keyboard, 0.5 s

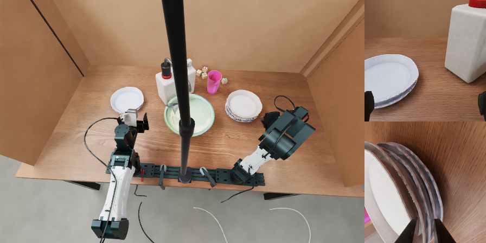R 452 792 467, -16 73 67, 15 69 -71, 16. L -220 711 441, 5 18 98, 100 1 -5, 93. Camera 878, 1 87 49, 100 -1 0

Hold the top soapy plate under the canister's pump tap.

R> a15 w8 q3 x1
